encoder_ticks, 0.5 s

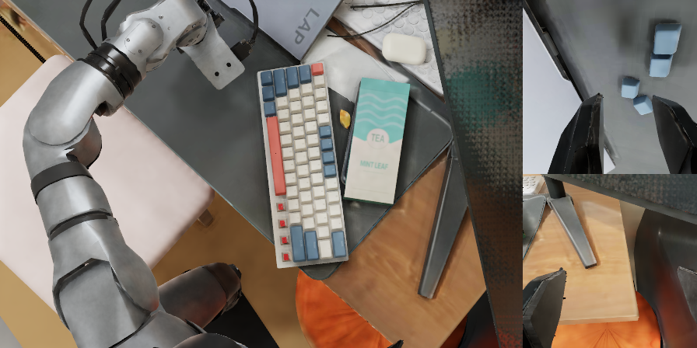R joints 28 -9 7 -46 8 26 6, 230 -134 96, 92 19 -33, 20 -98 -2, 80. L joints -27 79 -23 30 26 -11 -56, 266 419 53, 25 24 -94, -97 1 -26, 35. Camera 125 65 878, 11 15 -98, 82 -57 0
2368,1941,2129,1525,2143,2341,2111,80,1744,2948,1791,2388,2341,1926,1408,35

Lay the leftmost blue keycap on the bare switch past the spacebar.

2368,1941,2129,1525,2143,2341,2111,80,1658,2906,1758,2571,2390,1817,1441,35
